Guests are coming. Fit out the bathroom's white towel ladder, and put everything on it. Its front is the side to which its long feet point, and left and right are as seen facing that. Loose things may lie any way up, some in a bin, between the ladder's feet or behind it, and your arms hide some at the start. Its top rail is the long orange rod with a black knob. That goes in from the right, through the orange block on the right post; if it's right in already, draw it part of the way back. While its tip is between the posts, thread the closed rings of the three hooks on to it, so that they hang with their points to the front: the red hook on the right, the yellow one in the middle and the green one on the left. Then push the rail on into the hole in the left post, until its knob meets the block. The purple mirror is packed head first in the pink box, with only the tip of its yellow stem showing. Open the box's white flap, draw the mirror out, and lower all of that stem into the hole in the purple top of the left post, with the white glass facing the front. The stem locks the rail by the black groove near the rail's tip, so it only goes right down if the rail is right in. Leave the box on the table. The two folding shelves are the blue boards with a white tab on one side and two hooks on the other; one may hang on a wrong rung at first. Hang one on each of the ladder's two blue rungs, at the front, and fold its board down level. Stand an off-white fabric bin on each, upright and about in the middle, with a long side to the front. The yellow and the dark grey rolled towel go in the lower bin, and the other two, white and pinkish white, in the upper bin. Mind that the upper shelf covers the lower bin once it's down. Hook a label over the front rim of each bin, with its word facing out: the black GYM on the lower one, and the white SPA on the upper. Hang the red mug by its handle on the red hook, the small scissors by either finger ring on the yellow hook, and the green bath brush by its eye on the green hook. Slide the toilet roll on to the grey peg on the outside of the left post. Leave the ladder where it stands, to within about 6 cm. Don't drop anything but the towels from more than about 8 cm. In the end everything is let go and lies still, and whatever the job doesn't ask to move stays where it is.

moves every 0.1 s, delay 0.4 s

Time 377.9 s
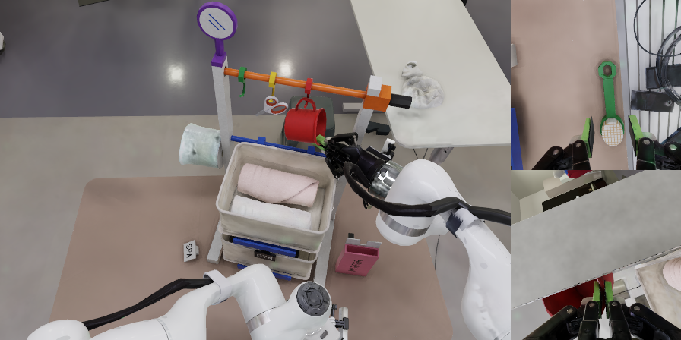C557 R537695396428509568487596473008e614678244 L526789299499600500500500400045e423680257

hold
hold
hold
R500504500
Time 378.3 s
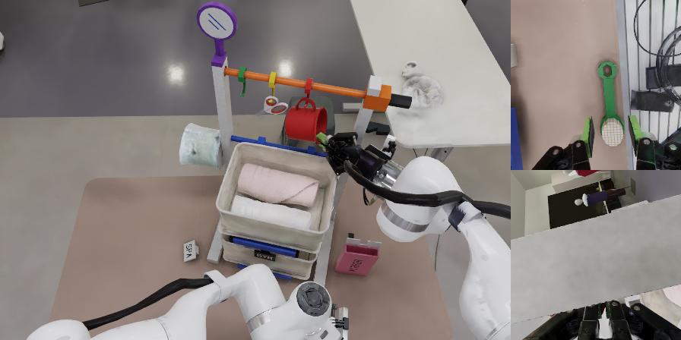C557 R538696398428506569491598483008e613678246 L526789299499600500500500400045e423680257

R500507500
R500506500
R500505501
R500500500
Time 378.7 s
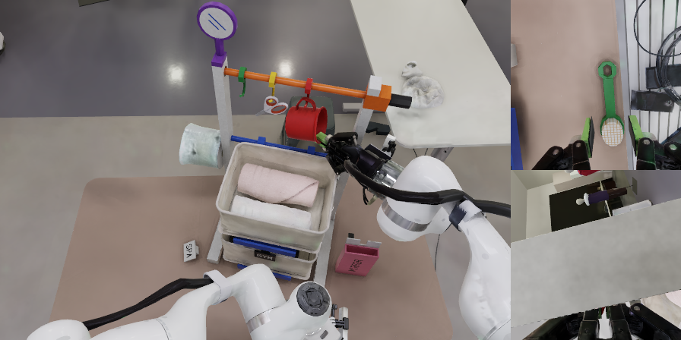C557 R538696398428505569491598483008e613678246 L526789299499600500500500400045e423680257

hold
hold
hold
hold
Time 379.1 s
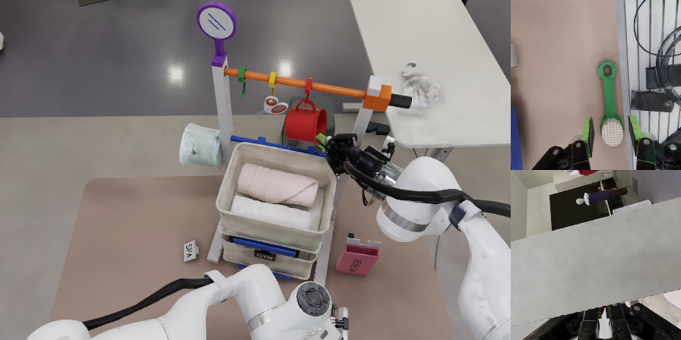C557 R538697398428505569491598484008e612678246 L526789299499600500500500400045e423680257

hold
hold
R500500500500500500523 L499514500
R500500500500500500523 L497529500
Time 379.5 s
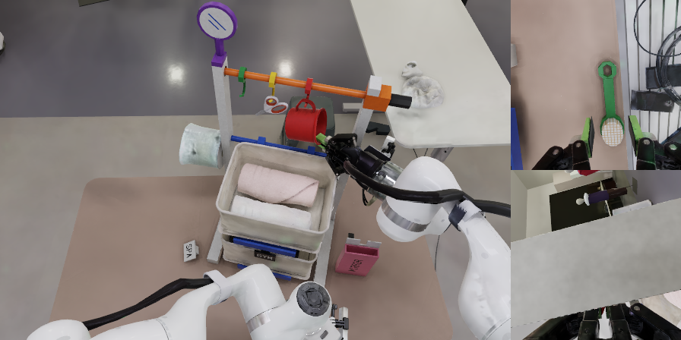C557 R538697398428505569491598483008e612678246 L526789299499600500500500400045e423680257

R510498490500500500522 L497538500500500499500
R518497482500500500512 L498531501
R518498481 L499517500
R512500486 L499510500
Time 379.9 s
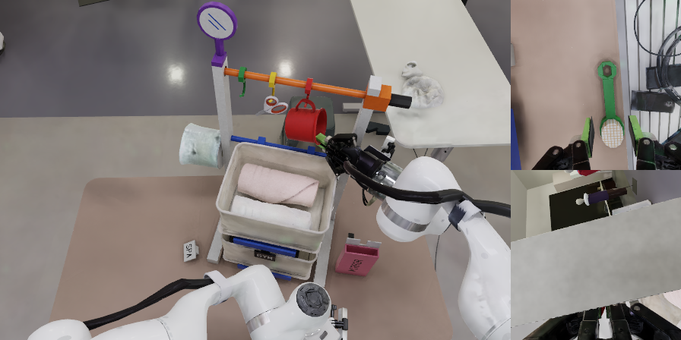C557 R538697398428505569491598483013e613678245 L525793299499600500500500400045e424681257

R508502491 L500508500
R510499490 L500508500
R509499490 L500507501
R506501492 L500505501
